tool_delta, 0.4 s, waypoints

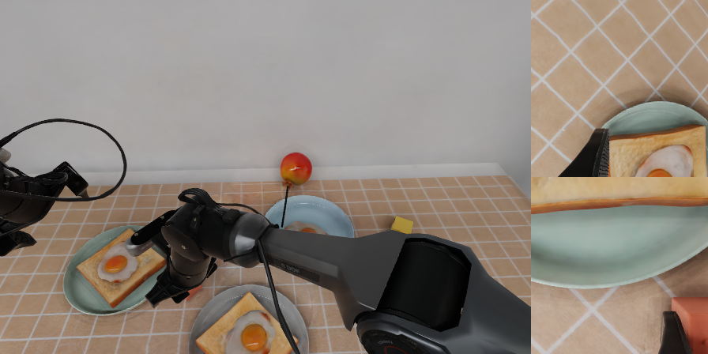R -133 524 295, -23 95 20, 66 0 75, 33. L -339 408 350, -9 87 49, 67 -31 68, 96. Camera 544, 0 68 73, 100 -1 0

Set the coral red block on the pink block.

R484523462497500509495 L500500500500500500501
